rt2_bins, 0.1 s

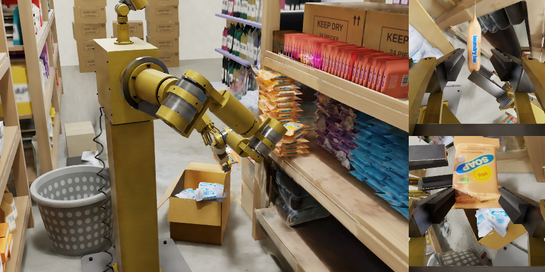R 390 123 -125, 35 73 -59, 25 -67 -70, 67. L 414 163 -85, 37 -62 -69, 24 -65 72, 44. Camera -385 -1592 687, 35 87 -34, 93 -38 0

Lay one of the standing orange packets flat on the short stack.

0 128 128 128 128 128 128 184 129 131 132 128 127 128 128
